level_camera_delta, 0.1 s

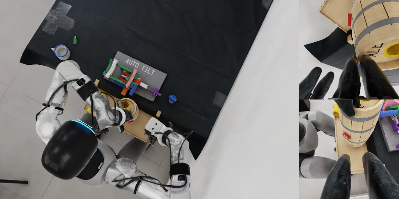R 0 1077 96, -60 69 39, 56 2 83, 17. L -76 1077 137, 40 90 13, -33 1 95, 6. Camera 1220, 0 98 19, 100 0 0

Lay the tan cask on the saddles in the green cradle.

R488503525503495503501 L500500500500500500494
